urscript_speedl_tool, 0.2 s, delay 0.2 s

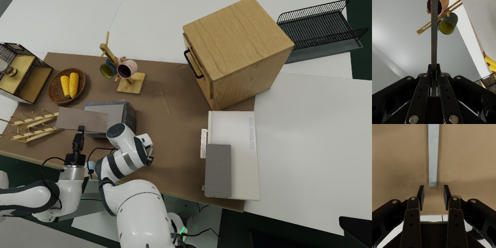R -347 882 117, -4 98 -21, 97 -1 -23, 34. L -571 664 244, 1 -3 100, -55 84 3, 9. Camera 921, -14 93 34, 99 15 0

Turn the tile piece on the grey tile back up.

speedl(in_tool([-0.002, -0.003, 0.012, -0.01, 0.29, 0.01]), a=5) # right
rq_move(156) # right
speedl(in_tool([0.000, 0.000, 0.000, 0.00, 0.00, 1.82]), a=5) # left
rq_move(254) # left
